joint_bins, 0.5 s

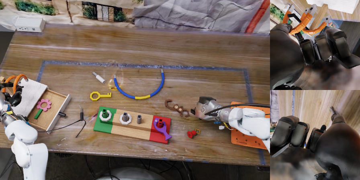R joints -50 -62 -13 -101 -94 45 -10, 533 -296 54, 46 -20 -87, -40 -92 0, 26, tips 0 -143 243, -1 -179 243, 9 -146 145, 33 -145 138, 48 -147 128. L joints 71 1 -15 -127 38 44 7, 521 495 198, 86 -9 -50, 10 100 -1, 10, tips -33 158 228, -33 177 228, -13 155 133, 7 158 128, 24 168 121. Camera -8 -32 1105, 51 4 -86, 8 -100 0

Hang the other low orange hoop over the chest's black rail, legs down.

128 128 128 128 128 128 128 79 128 128 128 128 128 128 128 128 128 128 128 128 128 128 128 123 127 126 133 128 129 132 0 128 128 128 128 128 128 128 128 128 128 128 128 128 128 128
